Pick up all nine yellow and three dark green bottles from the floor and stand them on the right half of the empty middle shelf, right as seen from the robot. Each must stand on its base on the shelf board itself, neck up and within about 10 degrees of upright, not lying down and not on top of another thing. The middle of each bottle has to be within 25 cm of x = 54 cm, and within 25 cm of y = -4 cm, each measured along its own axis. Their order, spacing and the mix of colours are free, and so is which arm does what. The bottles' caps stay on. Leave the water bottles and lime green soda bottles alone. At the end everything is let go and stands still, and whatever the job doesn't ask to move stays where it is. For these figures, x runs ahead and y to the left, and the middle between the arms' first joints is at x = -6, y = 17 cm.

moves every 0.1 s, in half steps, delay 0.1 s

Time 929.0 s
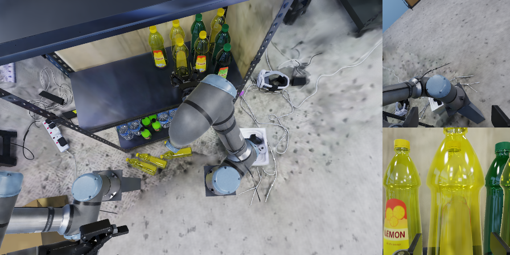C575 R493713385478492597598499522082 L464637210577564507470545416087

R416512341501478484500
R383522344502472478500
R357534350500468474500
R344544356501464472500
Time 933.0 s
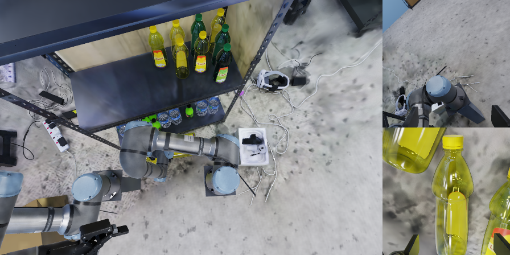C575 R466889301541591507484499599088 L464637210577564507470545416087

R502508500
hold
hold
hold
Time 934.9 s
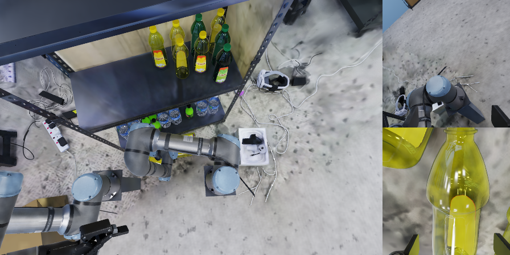C575 R474904302543590507484500599088 L464637210577564507470545416087

R519542505
R517540505
R517538505
R516536503
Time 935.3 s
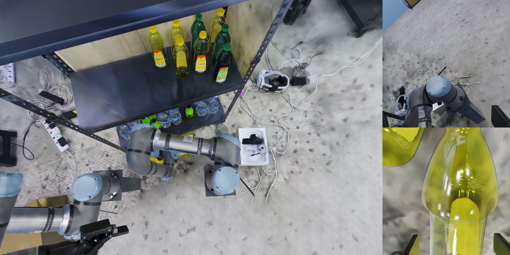C575 R476910302543590507484500599088 L464637210577564507470545416087

R516532503
R514530502
R510522502
R506514501
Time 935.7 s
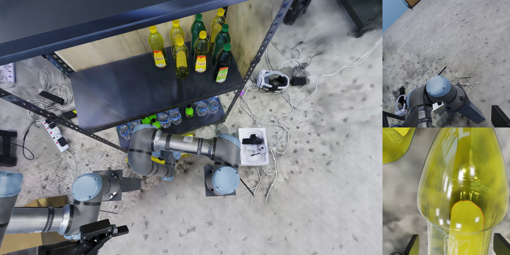C575 R478914303543590507484500599088 L464637210577564507470545416087

R504508501500500500460
R502504500500500500460
R500502500500500500460
hold
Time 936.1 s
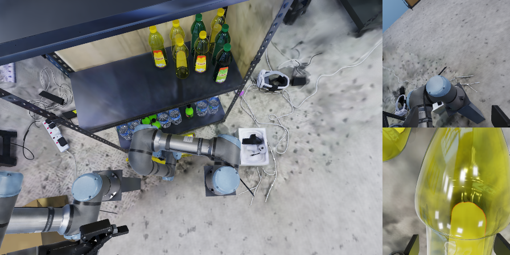C575 R479915303543590507483500599081 L464637210577564507470545416087

R500500500500500500460
R500498500500500500460
R500498500500500500460
R500498500500500500460
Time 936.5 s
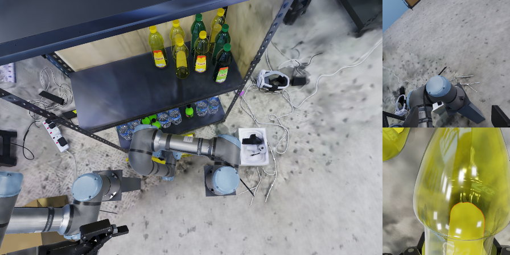C575 R478915303543590507483500599069 L464637210577564507470545416087

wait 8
R508482501
R516466503
R532440505
R541420507
R549388510504504501490
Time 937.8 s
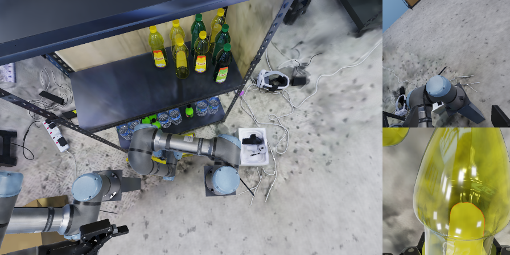C575 R481912303543590507483500599068 L464637210577564507470545416087

R551364511508508501490
R543332511517516505490
R535310510523524508490
R525292510531532509490
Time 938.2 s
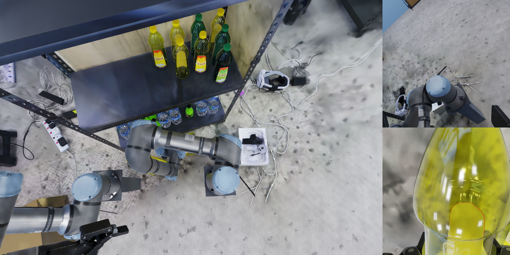C575 R487897304542590508487497599068 L464637210577564507470545416087

R515280509536536512490
R507274509540540513490
R503270509542542515490
R499270508544544518490
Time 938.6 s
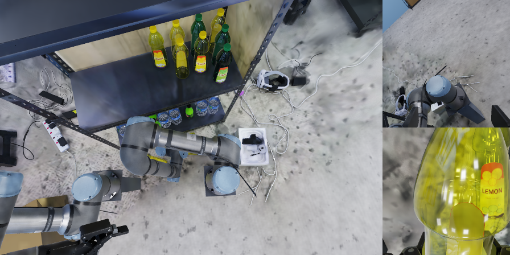C575 R489872305540590515501483599068 L464637210577564507470545416087

R497270508544544518490
R497270508545544520490
R497270508547546520490
R498274510547544522490
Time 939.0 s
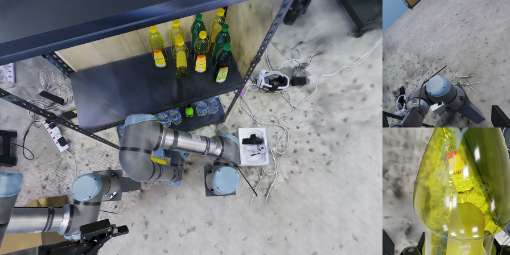C575 R488844307537589525521466592068 L464637210577564507470545416087

R500278510547544522490
R502286511547542524490
R506292511544542526490
R508300512544540528490
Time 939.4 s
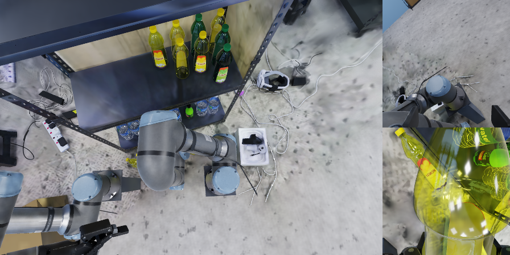C575 R487818308535587535541452578068 L464637210577564507470545416087

R512306514544538528490
R516310515544536530490
R519314518543534532490
R525314520543532534490
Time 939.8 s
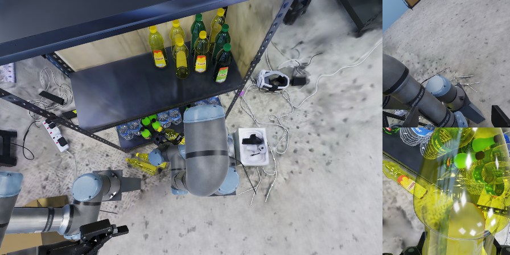C575 R488794309532583545558445560068 L464637210577564507470545416087

R530316525544532538490
R535314530546532540490
R541312535545532544490
R546308542546530549490
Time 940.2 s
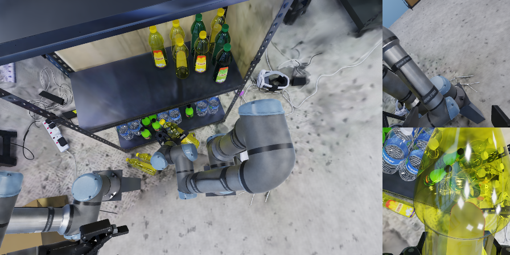C575 R491772312527578556573445541068 L464637210577564507470545416087

R552304550548530551490
R559304557550530553490
R564304564551528555490
R569306573551528557490
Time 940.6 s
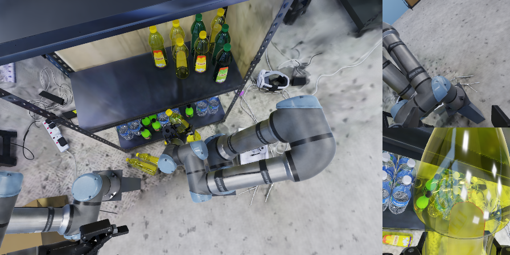C575 R497748318520570568587456520068 L464637210577564507470545416087

R572308579551526557490
R575312594549526559490
R577318607549526559490
R571342620544524552490
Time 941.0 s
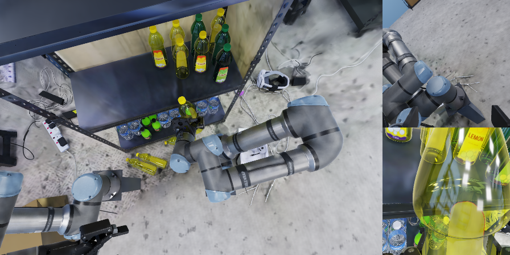C575 R505725327513558580597475502068 L464637210577564507470545416087

R567366629541522546490
R556402623533518534490
R545428615525514522490
R540456600518512513490
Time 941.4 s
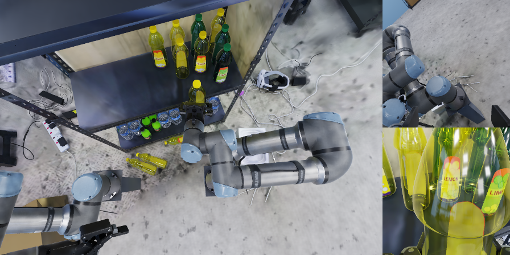C575 R512709341510547588599495491068 L464637210577564507470545416087

R532472589511508506490
R526486575508506503490
R521496565
R515502553
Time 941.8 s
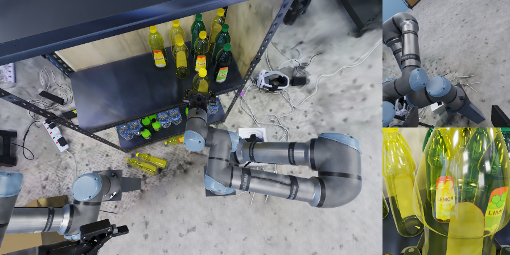C575 R515705352512543589599500487068 L464637210577564507470545416087

R511506544502498500490
R507504532
R505504519
R504502511
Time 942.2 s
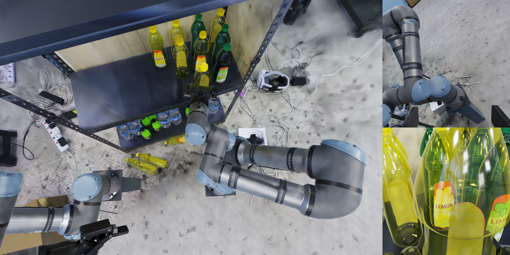C575 R516705358512542590599500487068 L464637210577564507470545416087

R503502505
hold
hold
hold
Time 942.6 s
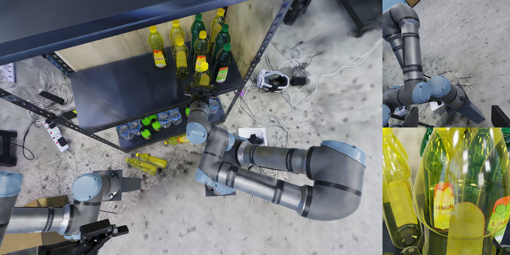C575 R517706359511542590599500487068 L464637210577564507470545416087

hold
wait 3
R501500508498500500490
R501502516
R504506527496500499490
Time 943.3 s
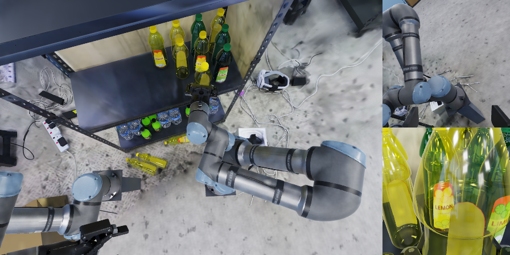C575 R517706359511542590599500487068 L464637210577564507470545416087

R502506535
R505508543
R504508547496500499490
R505510552
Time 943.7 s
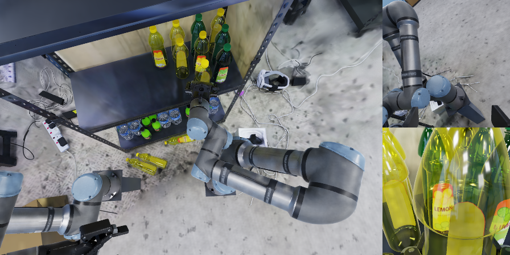C575 R517707363512543589599500487068 L464637210577564507470545416087

R505510552
R505510552
R506512550
R506512548
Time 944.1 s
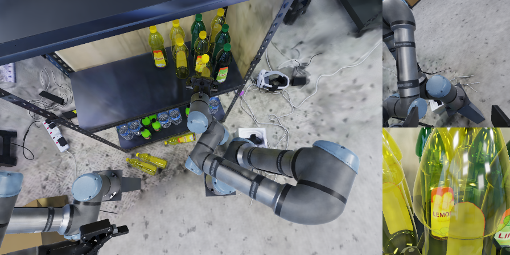C575 R518708369512544589599499487068 L464637210577564507470545416087

R504512545
R505514541
R504514537
R502514533
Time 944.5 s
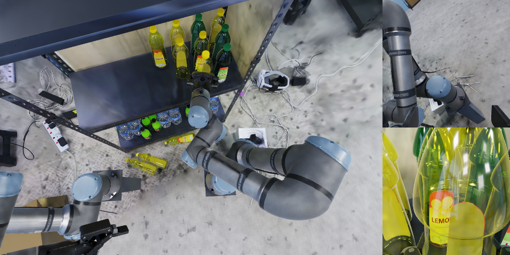C575 R519710374512545589599499487068 L464637210577564507470545416087

R503514531
R502514527
R500514522
R499514516
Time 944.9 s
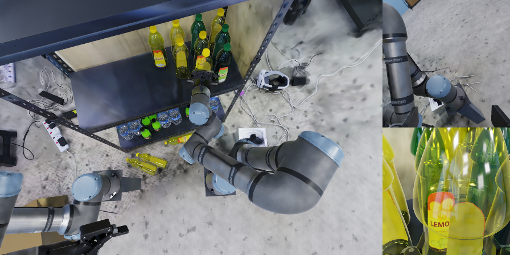C575 R519712378512545589599499487068 L464637210577564507470545416087

R498514510
R499510506500500500514
R500508502500500500513
R500506502500500500513
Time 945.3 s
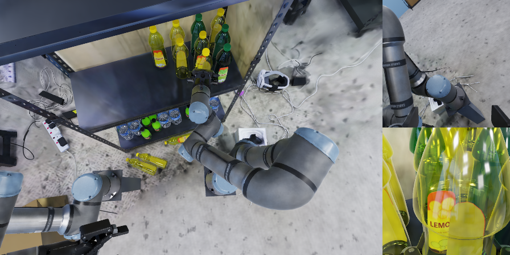C575 R519713379512544589599499487068 L464637210577564507470545416087

R500504500500500500513
R500502500500500500510
hold
hold
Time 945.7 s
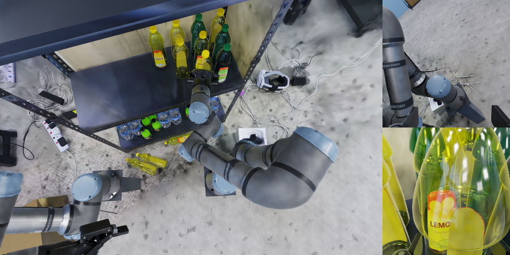C575 R519713379512544589599500487081 L464637210577564507470545416087

hold
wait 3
R495502479
R493502458
R491498432
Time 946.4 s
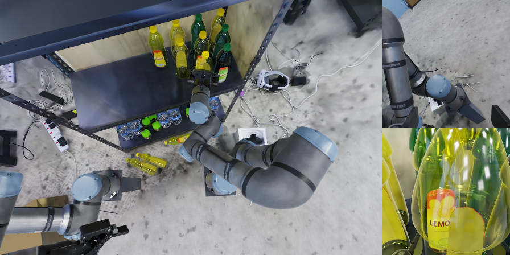C575 R519714379512545589599499487081 L464637210577564507470545416087

R491494413
R481498397498498498500
R473506386494494497500
R450534378485488493500
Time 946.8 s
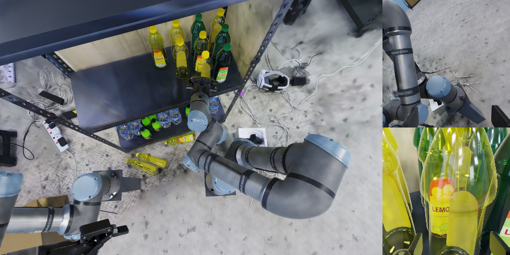C575 R518714369512545588599499487081 L464637210577564507470545416087

R431560370475482490500
R412592371466476484500
R400616371459472481500
R391634378455470478500
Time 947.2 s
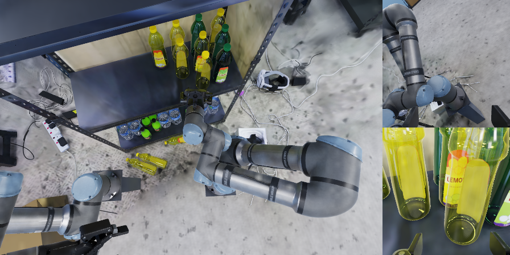C575 R510720354508553585600494494081 L464637210577564507470545416087

R386644383453470476500
R383654391451470475500
R382662395453470476500
R385668401453470478500
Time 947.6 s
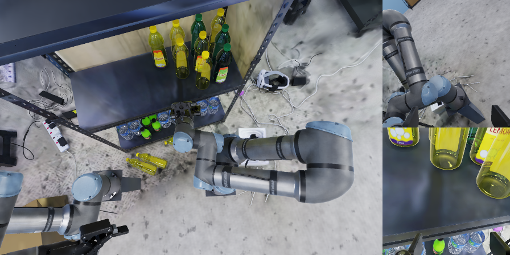C575 R496737340504568574598485509081 L464637210577564507470545416087

R386674407455468478500
R391680412457466478500
R393684415459466481500
R398688418460464483500
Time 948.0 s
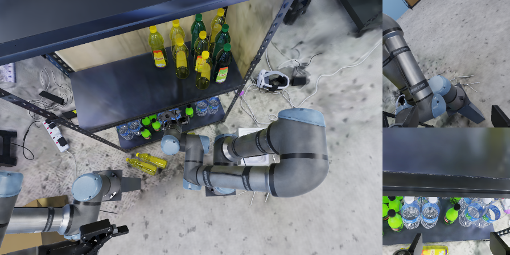C575 R482758329502580560595479525081 L464637210577564507470545416087

R402690420462464485500
R406692423464462488500
R409694426463462490500
R411696430465460492500
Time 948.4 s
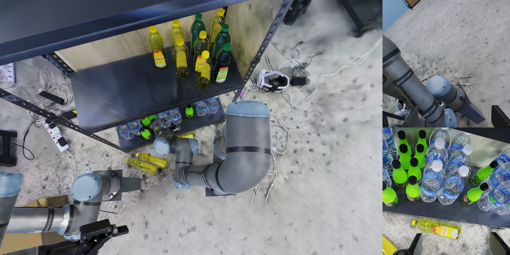C575 R470780320500589546588478542081 L464637210577564507470545416087

R412698432465460494500
R415700439464460496500
R416702443464460496500
R418706447462458498500
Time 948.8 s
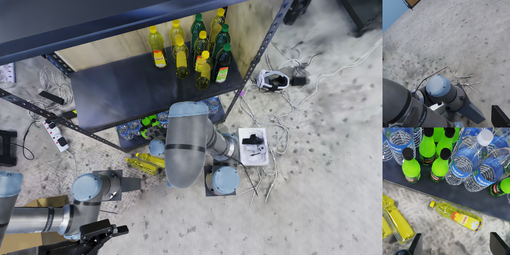C575 R459804311496595532579483559081 L464637210577564507470545416087

R419708452462458498500
R418708456462458500500
R420710460463458502500
R419710464463458502500
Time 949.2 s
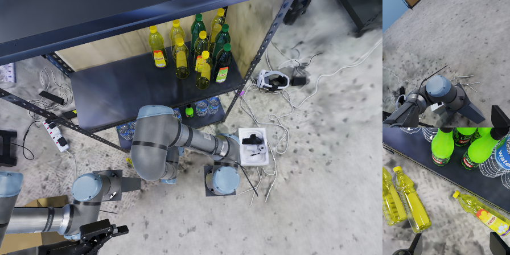C575 R449829305493599516567493574081 L464637210577564507470545416087

R421710466463456504500
R420708470461456503500
R421708474461458503500
R426694479463460504500
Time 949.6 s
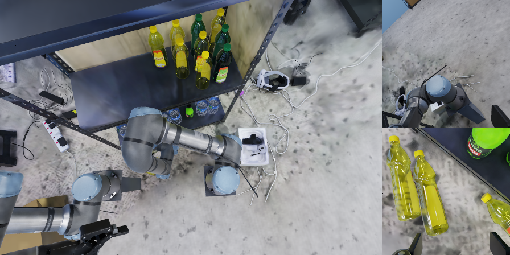C575 R439854301491600499553506585081 L464637210577564507470545416087

R432682484465464504500
R441656488469468505500
R449632491473474504500
R465592494481482503500
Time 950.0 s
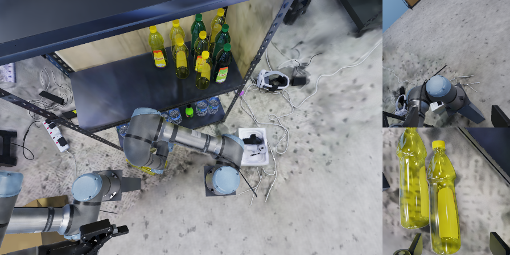C575 R431876299491598483539520590081 L464637210577564507470545416087

R478558496487488502500
R488532498494494501500
R494516499
R498508500
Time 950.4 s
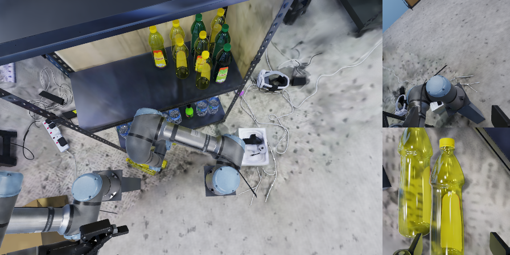C575 R428884298491597476533526591081 L464637210577564507470545416087

R498504500
hold
hold
hold
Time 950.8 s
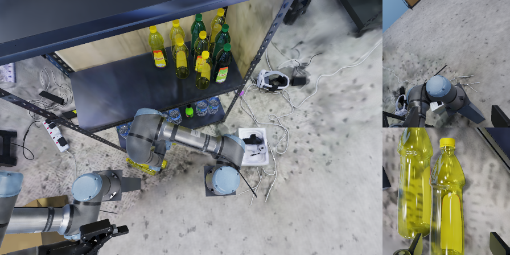C575 R427885298492597475533526591081 L464637210577564507470545416087

hold
R499516496502500502500
R495534491501500504500
R493550485503502509500
R489560480504502511500
R490562478504504511500
R490562478504504511500
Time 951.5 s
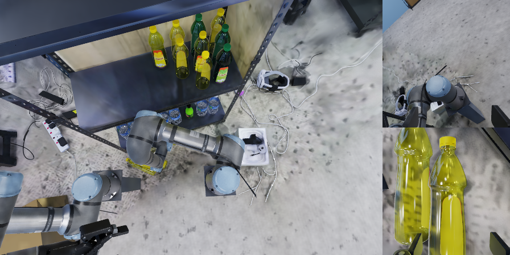C575 R427891297489597476533526591081 L464637210577564507470545416087

R489560480503502509500
R489558482503502507500
R489556484
R490554486
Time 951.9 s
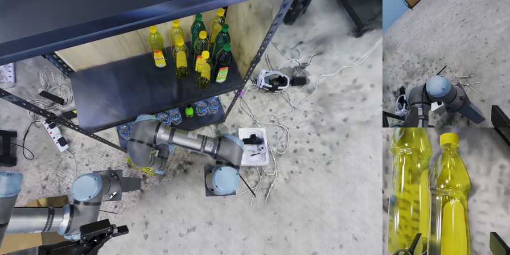C575 R425898295485596478533526591081 L464637210577564507470545416087

R490550488
R492548488
R493544493
R493540495
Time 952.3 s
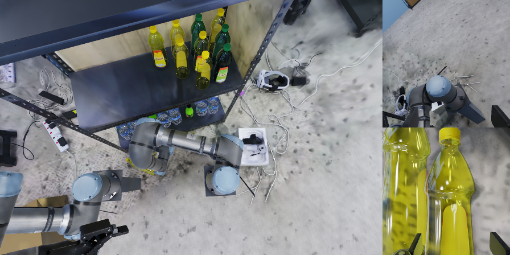C575 R424904293484596478533526591081 L464637210577564507470545416087

R494536497
R496534499
R496532499
R498528500
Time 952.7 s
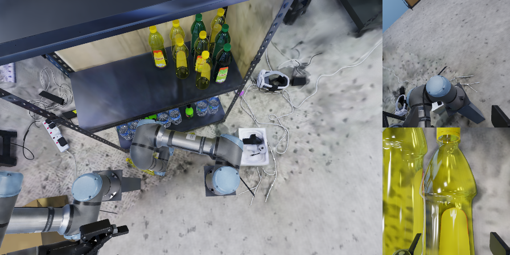C575 R424909293484596478533526591081 L464637210577564507470545416087

R498524500
R500522500
R499516492
R495506483
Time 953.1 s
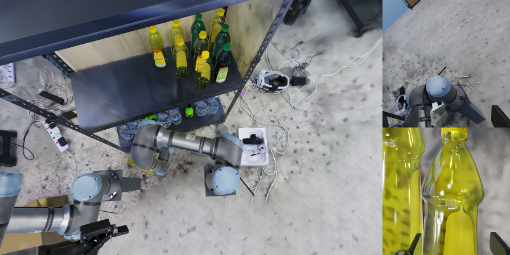C575 R423911293484596478533526591081 L464637210577564507470545416087

R495502483500500500460
R494500485500500500460
R495498491500500500460
R499500494
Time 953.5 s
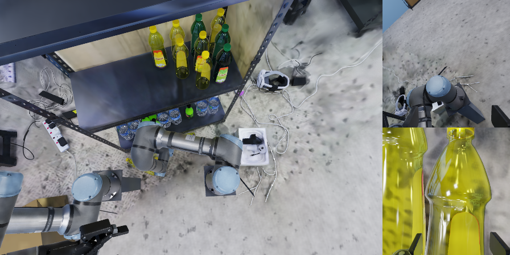C575 R423912291484596478533526591074 L464637210577564507470545416087

R501500496500500500460
R501500496500500500460
R501500496500498500460
hold
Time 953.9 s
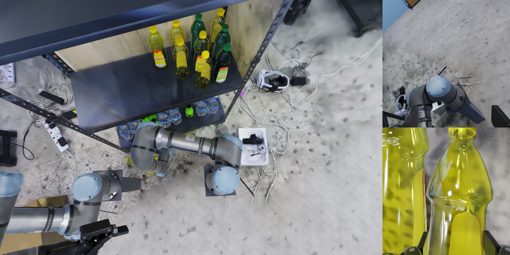C575 R423912291484596478533526591067 L464637210577564507470545416087

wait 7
R502482502
R503466507
R506436515
R502408525
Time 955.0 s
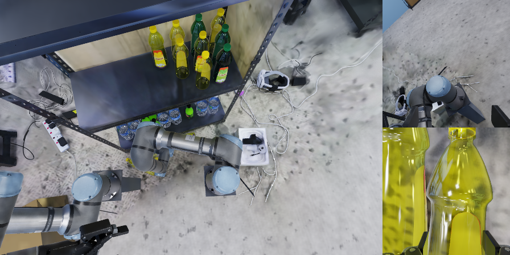C575 R424911291485596478533526591067 L464637210577564507470545416087

R500376526503502505490
R500352522507502509490
R493322517513504516490
R488300510518506523490
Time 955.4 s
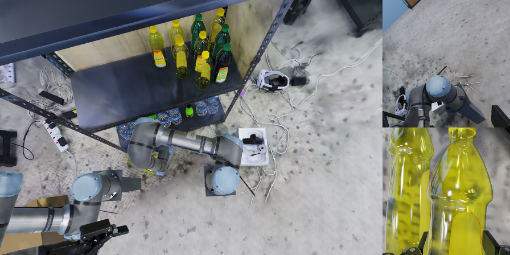C575 R424898293483596479533525591066 L464637210577564507470545416087

R483284503523508530490
R480274497526510535490
R479270492528510537490
R477268490530512540490
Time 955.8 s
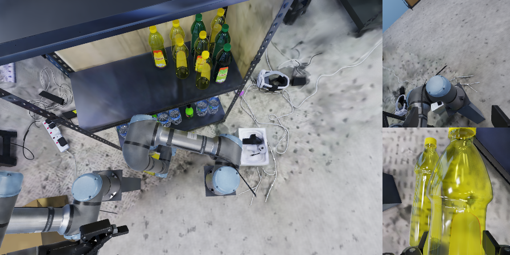C575 R423874294473596488533521592066 L464637210577564507470545416087

R476266488531512542490
R476264488531512544490
R476264488531512544490
R477262490531512546490
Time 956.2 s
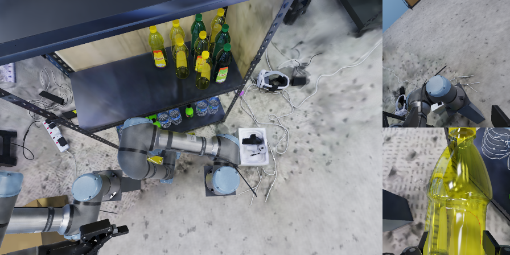C575 R421847293457590502535514593066 L464637210577564507470545416087

R479262490531512546490
R479262492531514546490
R483262493531514546490
R485262495533514546490
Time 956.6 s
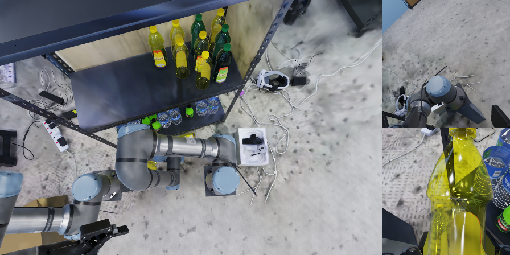C575 R418819292442580516537508592066 L464637210577564507470545416087

R486260500533516546490
R489260504530516548490
R492260511530516548490
R497262516530518548490
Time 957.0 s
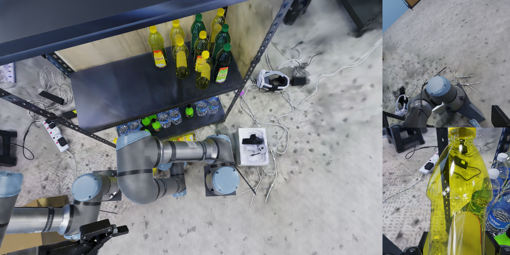C575 R416792292430565530542503591066 L464637210577564507470545416087

R502262523528518547490
R507264530529520545490
R518266538529520545490
R525268545527522545490
